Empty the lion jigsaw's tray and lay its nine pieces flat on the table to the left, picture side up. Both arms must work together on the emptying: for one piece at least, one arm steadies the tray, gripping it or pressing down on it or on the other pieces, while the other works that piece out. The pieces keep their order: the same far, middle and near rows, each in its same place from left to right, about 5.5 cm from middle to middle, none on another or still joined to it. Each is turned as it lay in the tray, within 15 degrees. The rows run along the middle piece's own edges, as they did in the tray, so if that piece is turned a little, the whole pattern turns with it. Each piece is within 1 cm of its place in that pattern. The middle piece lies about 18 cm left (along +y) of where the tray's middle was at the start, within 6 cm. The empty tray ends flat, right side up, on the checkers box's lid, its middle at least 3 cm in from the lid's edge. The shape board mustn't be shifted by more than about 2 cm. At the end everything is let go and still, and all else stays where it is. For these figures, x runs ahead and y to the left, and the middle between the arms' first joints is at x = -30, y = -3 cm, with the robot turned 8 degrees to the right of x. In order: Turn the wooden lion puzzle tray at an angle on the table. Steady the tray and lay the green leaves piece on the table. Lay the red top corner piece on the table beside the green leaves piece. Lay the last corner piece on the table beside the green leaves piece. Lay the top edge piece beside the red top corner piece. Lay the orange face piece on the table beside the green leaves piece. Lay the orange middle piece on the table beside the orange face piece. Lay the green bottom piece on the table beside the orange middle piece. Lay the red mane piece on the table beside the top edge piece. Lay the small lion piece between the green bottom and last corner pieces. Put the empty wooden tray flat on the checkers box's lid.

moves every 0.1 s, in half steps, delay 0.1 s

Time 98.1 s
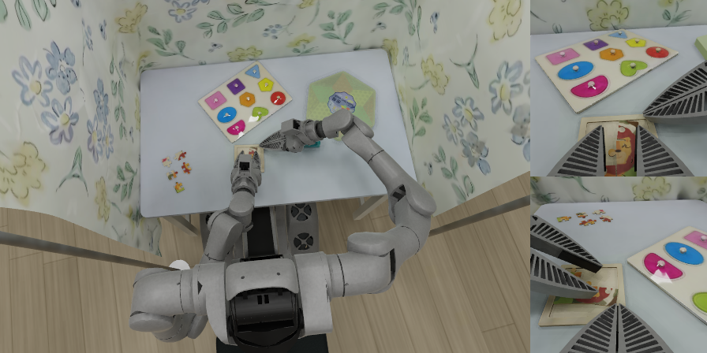C573 R492815377421562503504501600000e591750295 L483812369503562578600500496038e433771236

R504506498 L506496505
R502506498 L504498502
R502506498 L506498501
R504506498 L506498501
R504506498 L506496501
R502506498 L504498502
R502506498
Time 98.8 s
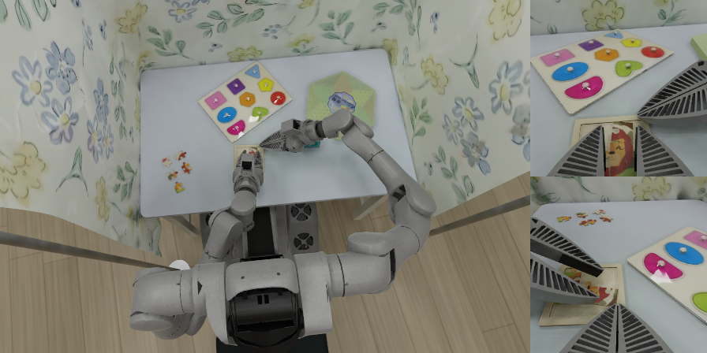C573 R492815377421562503504501600000e591750295 L484812369504562578600500495038e432771238

R504506498
R504506498
R504506498
R502506498 L502504496502504498495
R502506498 L505510492502506498495
R504506498 L503516490
R504506498 L501516494
R502506498 L500516496
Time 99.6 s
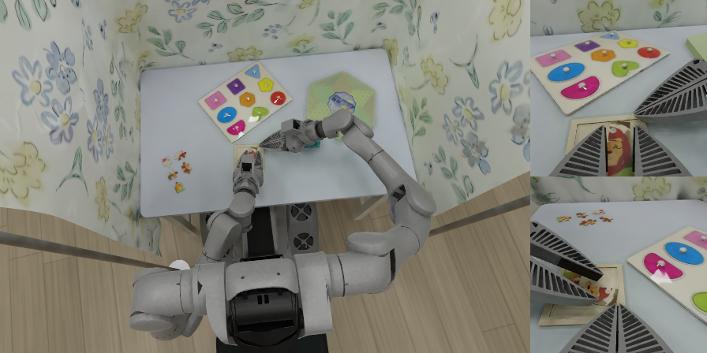C573 R492815377421562503504501600000e591750295 L485813369506561579600499493033e429771237

R502506498 L500514496
R504506498 L500512496
R504506498 L500512496
R502506498 L498508496500500502495
R502506498 L498506498500500502495
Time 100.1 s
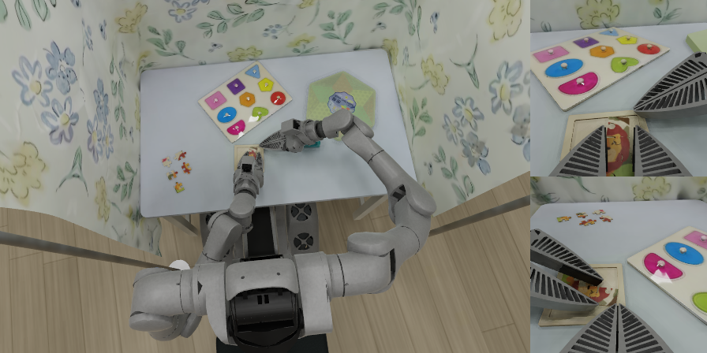C573 R492815377421562503504501600000e591750295 L486815369507561579600499492031e429771237

R504506498 L496504498500500502495
R504506498 L496504498500500500495
R502506498 L496504498500500500495
R502506498 L496504498498500502495
R504506498 L496504498498500502495
